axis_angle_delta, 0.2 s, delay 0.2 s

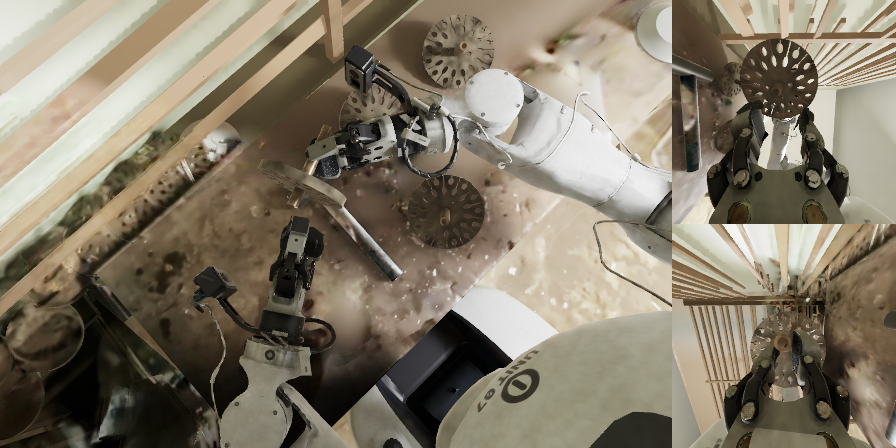R 457 -46 211, 49 87 -1, 0 -1 -100, 17. L 391 33 215, 59 -81 0, 0 0 100, 46. Camera 255 58 849, 17 -10 -98, -68 -73 -5

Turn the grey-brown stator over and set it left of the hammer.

right position: 0.0 0.0 0.4; rotation: 0.60 -0.78 -0.19 0.5; gripper: 0.0
left position: 0.0 0.0 0.0; gripper: 4.6
